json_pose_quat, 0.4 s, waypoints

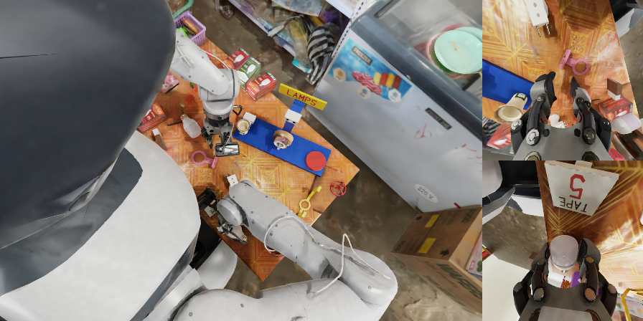R 125 -125 25, -26 -1 -97, 96 6 -26, 56. L 281 85 107, -30 -18 -94, -81 57 15, 25. Camera 128 -177 925, 20 19 -96, 71 -71 1
{"right": {"position": [0.125, -0.125, 0.025], "rotation": [0.091, -0.678, -0.724, 0.094], "gripper": 0.056}, "left": {"position": [0.281, 0.085, 0.107], "rotation": [0.176, 0.463, -0.869, 0.010], "gripper": 0.025}}

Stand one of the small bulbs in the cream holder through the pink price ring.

{"right": {"position": [0.125, -0.125, 0.031], "rotation": [0.091, -0.678, -0.723, 0.095], "gripper": 0.049}, "left": {"position": [0.287, 0.088, 0.096], "rotation": [0.219, 0.338, -0.914, 0.038], "gripper": 0.026}}
